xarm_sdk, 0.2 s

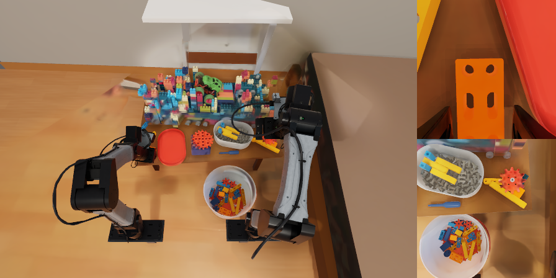R 275 -272 609, 48 0 -88, 1 -100 1, 98. L 326 218 314, 37 -11 -92, -18 -98 5, 46. Camera -122 -49 1233, 50 -1 -86, -1 -100 0
right.set_servo_cartesian([274.6, -272.1, 609.3, 179.6, -28.4, 1.0])
right.set_gripper_position(850)
left.set_servo_cartesian([325.6, 218.3, 313.7, 177.2, -22.7, -9.4])
left.set_gripper_position(395)

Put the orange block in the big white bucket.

left.set_servo_cartesian([325.3, 218.4, 313.5, 177.1, -22.7, -9.5])
left.set_gripper_position(158)
